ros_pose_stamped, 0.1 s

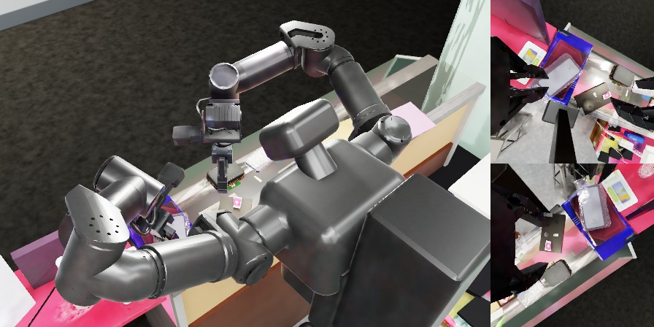R 323 15 134, 0 0 -100, 77 -64 0, 90. L 266 246 122, 8 -22 -97, -94 -34 0, 21. Camera -377 522 1153, 52 -43 -74, -64 -77 0
right_pose: {position: {x: 0.3228, y: 0.0153, z: 0.1339}, orientation: {x: -0.906, y: -0.424, z: -0.002, w: 0.002}}
right_gripper: {position: 0.0900}
left_pose: {position: {x: 0.2662, y: 0.2457, z: 0.1223}, orientation: {x: 0.811, y: -0.573, z: 0.098, w: 0.068}}
left_gripper: {position: 0.0211}

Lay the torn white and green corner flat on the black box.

right_pose: {position: {x: 0.3239, y: 0.0143, z: 0.1350}, orientation: {x: -0.906, y: -0.423, z: -0.002, w: 0.002}}
right_gripper: {position: 0.0895}
left_pose: {position: {x: 0.2661, y: 0.2456, z: 0.1225}, orientation: {x: 0.811, y: -0.573, z: 0.098, w: 0.067}}
left_gripper: {position: 0.0214}
